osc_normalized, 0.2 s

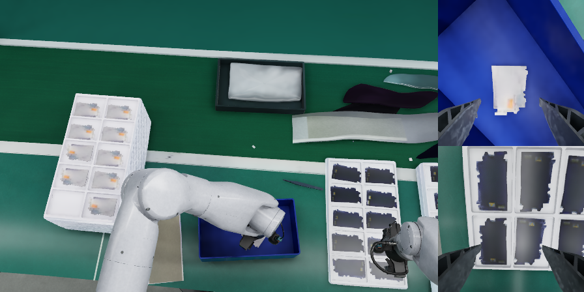R 220 -481 101, 0 0 -100, 100 -4 0, 67. L 284 -99 58, 1 0 -100, -82 57 -1, 67. Camera 74 -14 1277, 37 2 -93, 3 -100 -1

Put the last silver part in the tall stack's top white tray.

[0.000, 0.000, 0.000, 0.000, 0.000, 0.000, -0.64, 0.002, -0.006, -0.042, 0.000, -0.002, 0.004, -0.64]
